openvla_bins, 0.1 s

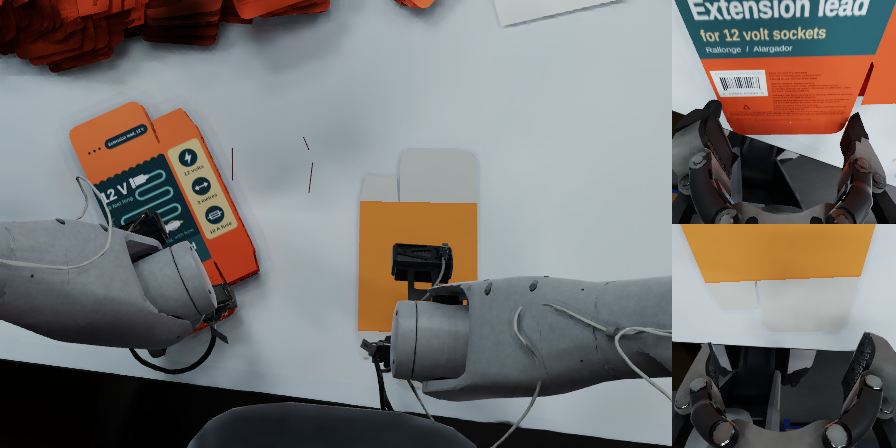R 105 159 1248, 0 17 98, 100 5 0, 112. L -175 114 1281, 0 18 98, 90 -42 8, 95. Camera 1316, 0 -17 -98

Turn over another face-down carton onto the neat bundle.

128 128 128 128 128 128 238 128 128 128 128 128 128 169
